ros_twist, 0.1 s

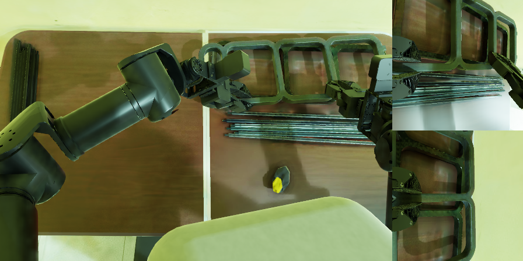R 547 -304 65, 70 10 -70, 13 -99 0, 16. L 478 -71 65, 9 -70 -70, -99 -13 0, 16. Camera 152 49 846, 29 2 -96, 7 -100 0

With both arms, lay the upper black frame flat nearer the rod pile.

right_twist: {linear: {x: -0.010, y: 0.042, z: 0.004}, angular: {x: -0.01, y: -0.01, z: 0.17}}
right_gripper: {position: 0.000}
left_twist: {linear: {x: -0.047, y: 0.029, z: 0.001}, angular: {x: -0.04, y: -0.03, z: 0.13}}
left_gripper: {position: 0.000}
